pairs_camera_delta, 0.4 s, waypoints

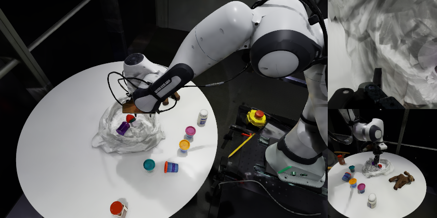R -100 29 941, 1 59 81, -100 -3 3, 68. Camera 860, 0 -60 -80

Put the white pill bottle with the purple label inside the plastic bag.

position x=+143 y=-25 z=-30 rotation rx=-0.9 ry=-22.4 rz=-29.6 grip=-1
